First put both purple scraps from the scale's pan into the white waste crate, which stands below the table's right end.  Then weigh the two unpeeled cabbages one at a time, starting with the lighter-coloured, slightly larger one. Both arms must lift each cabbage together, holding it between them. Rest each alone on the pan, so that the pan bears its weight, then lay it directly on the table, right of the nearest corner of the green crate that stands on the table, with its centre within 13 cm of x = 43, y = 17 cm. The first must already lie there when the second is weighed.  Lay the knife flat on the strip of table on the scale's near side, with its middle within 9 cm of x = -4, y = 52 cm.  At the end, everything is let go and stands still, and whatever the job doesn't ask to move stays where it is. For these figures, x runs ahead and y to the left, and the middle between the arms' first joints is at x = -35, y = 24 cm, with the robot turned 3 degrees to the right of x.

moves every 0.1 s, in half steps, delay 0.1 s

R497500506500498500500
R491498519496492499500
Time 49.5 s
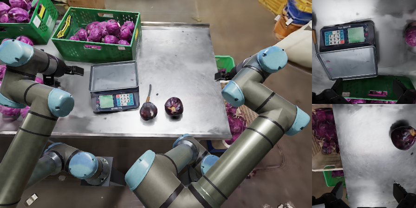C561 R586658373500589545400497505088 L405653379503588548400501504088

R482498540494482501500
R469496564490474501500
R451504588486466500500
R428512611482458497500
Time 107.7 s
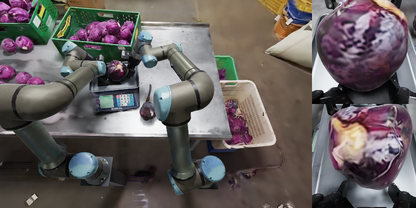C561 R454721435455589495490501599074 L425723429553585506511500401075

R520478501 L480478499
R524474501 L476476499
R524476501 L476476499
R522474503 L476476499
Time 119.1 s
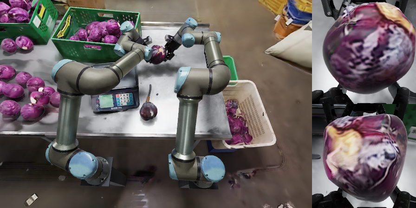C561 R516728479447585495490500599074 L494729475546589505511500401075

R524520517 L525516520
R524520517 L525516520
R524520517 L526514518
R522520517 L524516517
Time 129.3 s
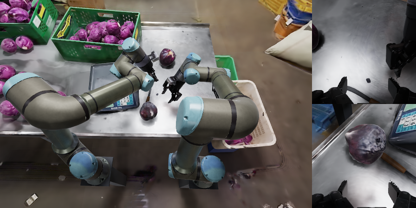C561 R517729390454585473449500586074 L500708413539591514533500406075

L423516342502486498500
L418528351503486496500
L416536363501486496500
L416546377501486496500
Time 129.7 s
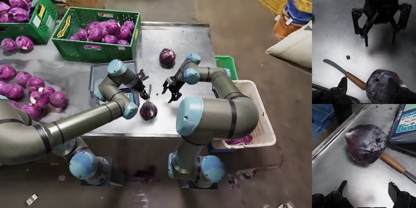C561 R517729390454585473449500586074 L486711385538591518541501409075

L420550392503488496500
L426554409503490496500
L434554422503490496500
L444550438500492498500
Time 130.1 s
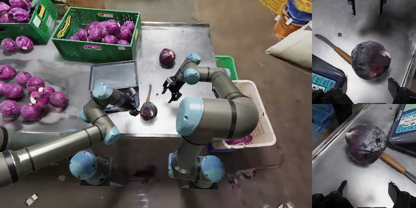C561 R517729390454585473449500586074 L472720366539590522548501412075

L454542451500494498500
L466532467500496498500
L479520479
L491508491
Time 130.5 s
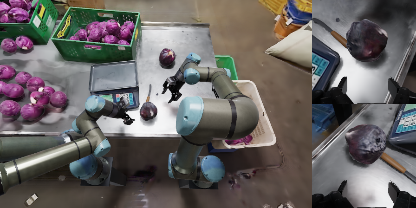C561 R517729390454585473449500586074 L464728357539589524551500414075

hold
hold
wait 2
R494508497 L506510503
R487516492 L511518506
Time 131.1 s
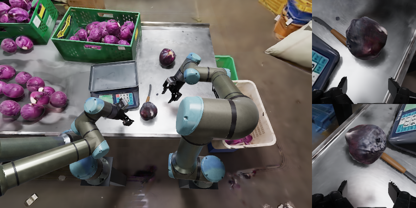C561 R517730390454585473449500586074 L463728357539589524551500414075

R481524489 L517526508
R480524487 L517526510
R479524489 L517526510
R480522487 L517524508
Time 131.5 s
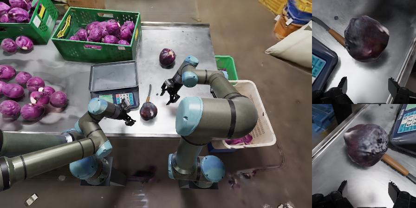C561 R514733388454585473449500586074 L466732358539589524551500414075

R481524489 L515524508
R482524487 L517524508
R479524489 L515526510
R480524487 L517524508
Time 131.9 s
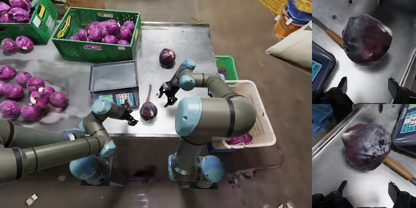C561 R511737386454585473449500586074 L469737360539589524551500414075

R479524489 L515526508
R481524489 L517524508
R479522489 L517526510
R480524487 L517524510
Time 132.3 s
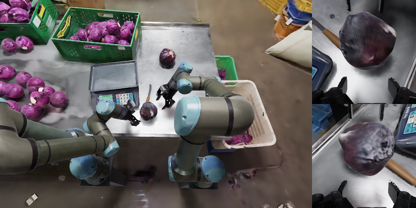C561 R508741384454585473449500586074 L472741361539589524551500414075

R480524487 L517522510
R482524487 L517522508
R481522489 L519522509
R479524489 L519524511
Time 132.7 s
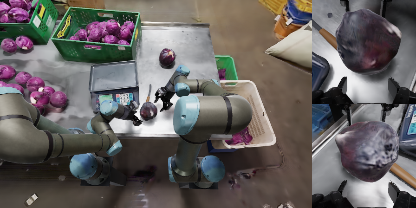C561 R504745382454585473449500586074 L475745363539589524551500414075

R479524489 L519524511
R480524487 L519524511
R482522487 L517522510
R483522490 L517520510
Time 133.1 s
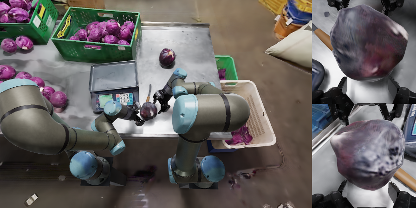C561 R501749380454585473449500586074 L478750365539589524551500414075

R489516492 L511514508
R489512494 L511510506
R487510492 L513508508
R487504492 L511500506
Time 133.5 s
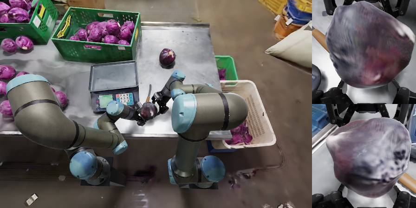C561 R499751378454585473449500586074 L480753366539589524551500414075

R491496495 L509492505
R496484499 L504484501
R498480502 L504480503
R500472502 L502472500
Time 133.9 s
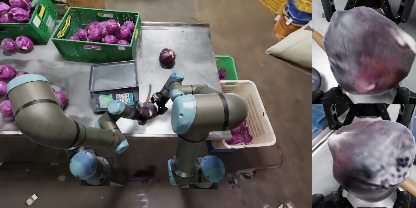C561 R497751377455585472449500586074 L481752367538589524552500414075

R500470502 L502468500
R500466502 L502464500
R499466504 L502466500
R499478504 L504476501
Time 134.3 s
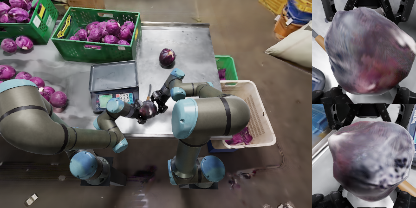C561 R497746377455585472449500586074 L481746367538589524552500414075

R499490504 L504488501
L504496501
L504498501
L502498500
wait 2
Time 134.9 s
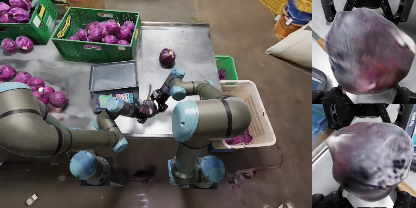C561 R497744377455585472449500586074 L481744367539589524552500414075

hold
R497488504 L497488504
R495478507 L495476507
R493470509500502500500 L493470509
R488472510 L490472513500502500500
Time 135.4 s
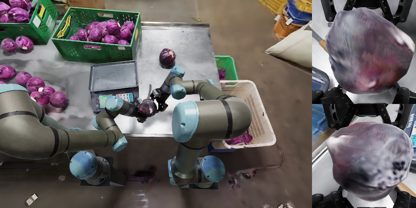C561 R497741378455585473449500586074 L480742367539589524551500414075

R486472510500504500500 L488476514
R486474512 L488476516500504500500
R486474512500504500500 L486476516
R484474514 L486476516500504500500
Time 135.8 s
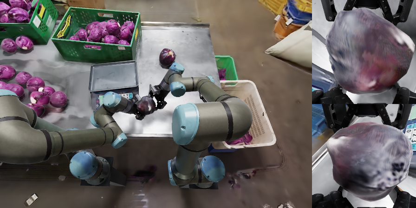C561 R495737380454585474450500587074 L478738370539589523550500413075

R484476514500504500500 L486476516
R484476514 L486478516500504500500
R484476514500504500500 L485476518500504500500
R484476514 L485478518
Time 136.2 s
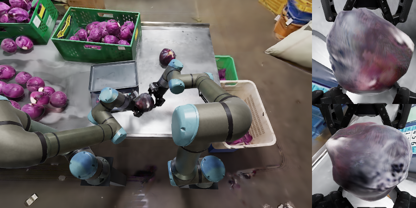C561 R493733383454585475452500588074 L476733373540589522548500412075

R486478512500504500500 L485478518500504500500
R484476514 L486478516
R484478512500504500500 L486478516500504500500
R484476514500504500500 L486478516500504500500
